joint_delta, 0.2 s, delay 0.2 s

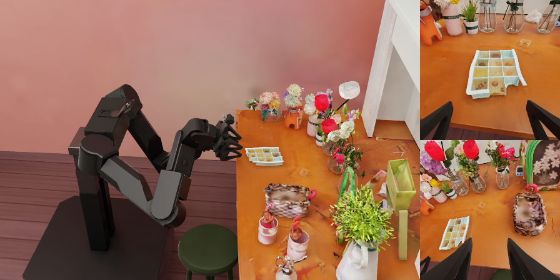R joints -77 33 45 -113 -47 -58 83, 634 -167 238, 87 23 -43, 14 -96 -23, 43. L joints 33 9 -32 105 -29 33 -79, 626 56 55, 93 17 -31, 18 -98 0, 89. Torso joints 220. Base. Camera 649 -1565 1204, -7 82 -56, 100 8 0

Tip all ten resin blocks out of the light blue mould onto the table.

R500500500500500500500499 L523500538425518511497501 B500500500
